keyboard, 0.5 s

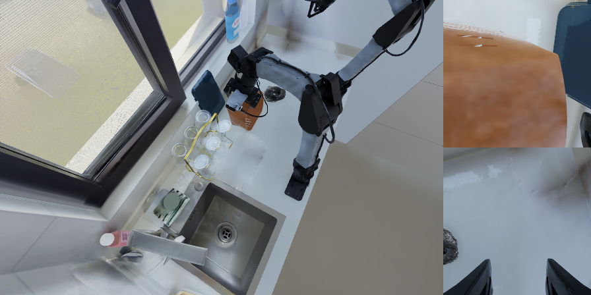R 339 515 840, -30 91 29, 70 1 71, 42. L 23 670 526, -22 97 13, -85 -26 45, 98. Camera 818, -7 91 42, 100 8 0

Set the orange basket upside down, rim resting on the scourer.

R> x1 L> d2 f4 s1 k3 l6
